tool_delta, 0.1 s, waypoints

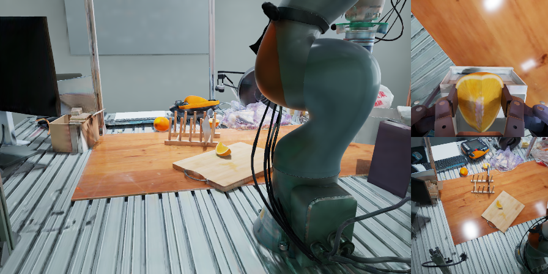R 461 186 1019, 0 100 0, 41 0 91, 57. Camera 407, 0 29 96, 100 0 0

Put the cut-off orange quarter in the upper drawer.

R423501507501501503460
